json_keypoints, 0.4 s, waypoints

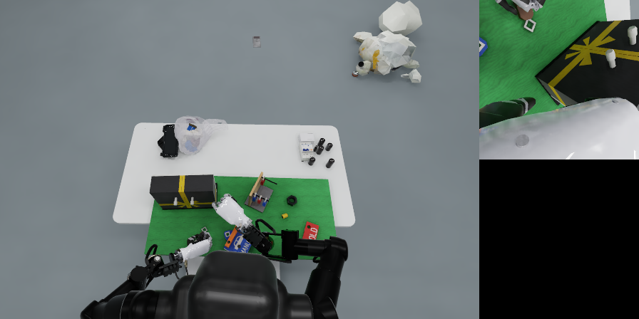R 372 64 212, 25 54 -81, 37 72 59, 59, tips -57 103 188, -61 181 203, -63 120 151, -83 124 141, -103 129 132. L 282 151 57, 66 1 -75, -9 -99 -10, 38, tips 36 110 188, 38 183 198, 43 126 147, 64 131 139, 85 135 132. Camera 34 -18 1286, 47 1 -88, 4 -100 1
{"right": {"points": [341.9, -0.4, 309.1, 357.8, 35.6, 189.1, 386.6, 92.0, 235.6], "thumb": [-56.8, 103.0, 188.4], "index": [-60.8, 181.0, 203.1], "middle": [-63.1, 119.7, 150.6], "ring": [-83.2, 124.5, 140.8], "little": [-103.4, 129.3, 131.8]}, "left": {"points": [203.7, 148.9, 147.3, 279.8, 122.0, 53.9, 285.2, 179.3, 59.7], "thumb": [35.6, 109.9, 187.9], "index": [38.2, 183.0, 198.2], "middle": [43.0, 126.4, 146.6], "ring": [64.4, 131.3, 139.4], "little": [85.4, 134.8, 132.2]}}

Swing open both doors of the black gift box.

{"right": {"points": [349.2, 89.5, 301.3, 363.7, 123.7, 179.5, 394.7, 184.5, 229.9], "thumb": [-56.7, 103.5, 188.3], "index": [-60.9, 180.5, 203.2]}, "left": {"points": [197.6, 153.8, 172.9, 281.3, 124.1, 85.8, 291.9, 187.7, 99.1], "thumb": [35.5, 109.2, 187.9], "index": [38.1, 183.5, 198.2], "middle": [42.9, 126.4, 146.4]}}
